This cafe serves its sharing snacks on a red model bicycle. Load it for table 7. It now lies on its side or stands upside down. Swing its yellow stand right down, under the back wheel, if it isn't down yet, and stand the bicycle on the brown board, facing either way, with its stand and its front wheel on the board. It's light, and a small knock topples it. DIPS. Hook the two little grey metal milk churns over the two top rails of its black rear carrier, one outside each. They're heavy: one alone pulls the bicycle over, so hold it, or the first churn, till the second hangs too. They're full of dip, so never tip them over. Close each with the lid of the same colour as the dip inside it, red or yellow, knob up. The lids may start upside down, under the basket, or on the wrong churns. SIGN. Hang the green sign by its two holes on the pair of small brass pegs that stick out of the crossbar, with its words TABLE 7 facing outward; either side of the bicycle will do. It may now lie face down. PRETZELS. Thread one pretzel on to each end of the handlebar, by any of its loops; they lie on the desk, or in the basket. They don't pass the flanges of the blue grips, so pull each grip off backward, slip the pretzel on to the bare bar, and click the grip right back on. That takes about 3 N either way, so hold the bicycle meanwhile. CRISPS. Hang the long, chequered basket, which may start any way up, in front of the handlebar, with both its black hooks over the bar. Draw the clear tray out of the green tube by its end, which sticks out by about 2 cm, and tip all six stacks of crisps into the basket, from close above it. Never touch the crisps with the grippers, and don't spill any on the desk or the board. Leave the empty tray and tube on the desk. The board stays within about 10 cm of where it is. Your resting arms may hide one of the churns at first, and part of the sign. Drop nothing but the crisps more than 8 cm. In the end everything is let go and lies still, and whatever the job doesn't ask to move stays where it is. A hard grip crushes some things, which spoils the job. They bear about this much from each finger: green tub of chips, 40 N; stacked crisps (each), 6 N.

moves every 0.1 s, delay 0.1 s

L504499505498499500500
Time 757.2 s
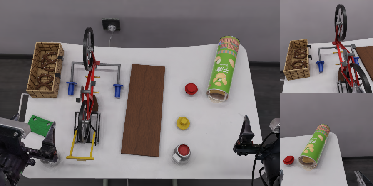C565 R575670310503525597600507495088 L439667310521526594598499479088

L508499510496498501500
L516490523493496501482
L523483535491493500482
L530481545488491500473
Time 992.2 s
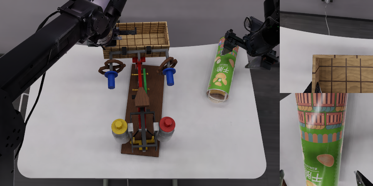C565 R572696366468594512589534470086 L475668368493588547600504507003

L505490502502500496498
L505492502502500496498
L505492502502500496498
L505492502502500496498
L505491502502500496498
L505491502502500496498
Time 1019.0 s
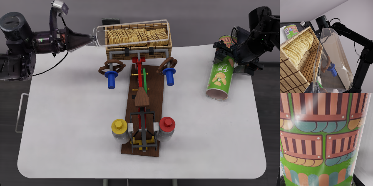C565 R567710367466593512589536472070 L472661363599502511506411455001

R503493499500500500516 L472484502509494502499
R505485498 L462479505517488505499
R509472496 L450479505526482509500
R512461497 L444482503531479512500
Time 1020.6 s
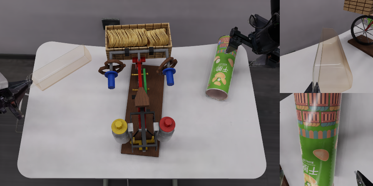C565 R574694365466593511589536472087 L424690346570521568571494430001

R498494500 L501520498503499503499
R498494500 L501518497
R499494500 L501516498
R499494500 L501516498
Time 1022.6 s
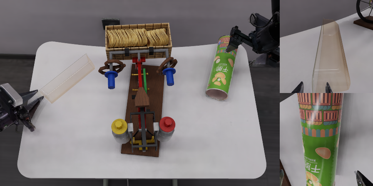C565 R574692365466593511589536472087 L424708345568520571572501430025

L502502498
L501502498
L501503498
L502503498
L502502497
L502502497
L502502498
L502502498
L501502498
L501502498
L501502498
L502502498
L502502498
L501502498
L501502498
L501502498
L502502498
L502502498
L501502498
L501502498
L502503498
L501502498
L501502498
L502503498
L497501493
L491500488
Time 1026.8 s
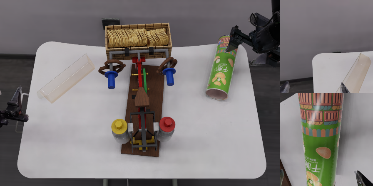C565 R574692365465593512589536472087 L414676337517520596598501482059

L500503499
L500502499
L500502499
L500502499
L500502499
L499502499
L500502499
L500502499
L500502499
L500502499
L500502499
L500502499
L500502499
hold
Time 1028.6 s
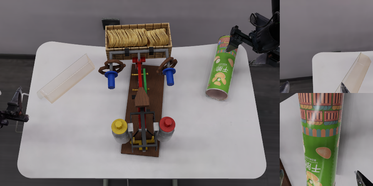C565 R574692365465593512589536472087 L414677336517521596599499483059

hold
hold
hold
hold
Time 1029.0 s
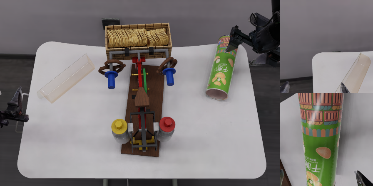C565 R574692365465593512589536472087 L414676337517521596599499483059

hold
hold
hold
hold
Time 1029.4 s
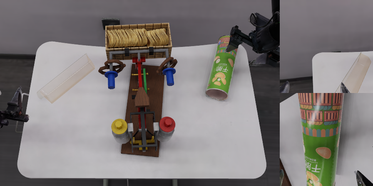C565 R574692365465593512589536472087 L414676336517521596599499483059

hold
hold
hold
hold
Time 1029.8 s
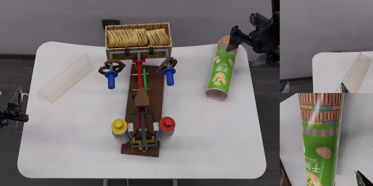C565 R574692365465593512589536472087 L414676336517521596599499483059

done
